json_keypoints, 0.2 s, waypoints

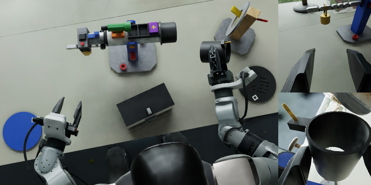R 313 -226 111, 99 -11 -3, -8 -48 -88, 61. L 253 188 118, 87 -42 -25, -43 -90 -1, 42. Camera 77 42 933, 20 -4 -98, -21 -98 0
{"right": {"points": [193.7, -212.9, 113.9, 316.0, -206.5, 146.3, 309.9, -245.2, 75.2]}, "left": {"points": [147.7, 238.5, 147.5, 239.2, 160.5, 117.4, 266.0, 216.4, 117.8]}}

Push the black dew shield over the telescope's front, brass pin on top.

{"right": {"points": [224.6, -194.1, 129.3, 340.5, -181.3, 164.1, 346.1, -191.0, 125.6]}, "left": {"points": [145.7, 242.4, 147.2, 237.8, 165.1, 116.6, 264.2, 222.0, 116.8]}}
